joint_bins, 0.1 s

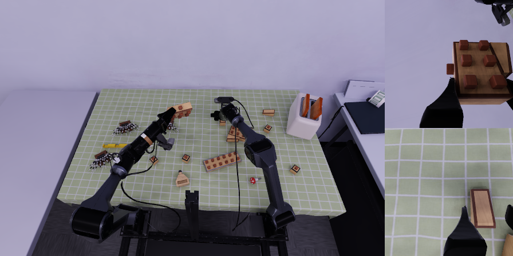R joints 22 135 -115 -15 47 31, 550 -110 56, 50 1 -87, 0 -100 0, 53. L joints -9 64 -40 51 -40 66, 330 133 355, 78 -61 10, 32 26 -91, 63. Camera -195 18 1016, 57 4 -82, 3 -100 -2

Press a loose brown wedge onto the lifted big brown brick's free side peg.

128 128 128 128 128 128 137 128 128 128 128 128 128 58
